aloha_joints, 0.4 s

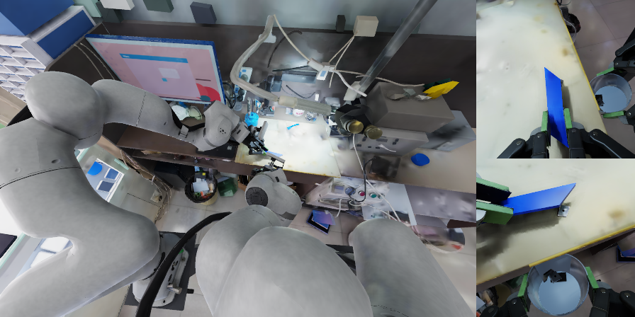R joints -73 -50 132 -158 11 195 82, 372 -102 -11, 57 -22 -79, -35 -94 0, 69. L joints -147 -63 122 -123 9 161 90, 469 -81 40, -17 -71 -68, -97 23 0, 22. Camera 64 3 724, 46 6 -88, 7 -100 -3
[-2.557, -1.104, 2.124, -2.151, 0.150, 2.816, 1.569, 0.25, -1.269, -0.868, 2.300, -2.761, 0.199, 3.410, 1.429, 0.79]

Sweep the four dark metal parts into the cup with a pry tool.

[-2.652, -1.160, 2.157, -2.053, 0.182, 2.863, 1.490, 0.00, -1.346, -0.838, 2.312, -2.820, 0.163, 3.484, 1.413, 0.34]
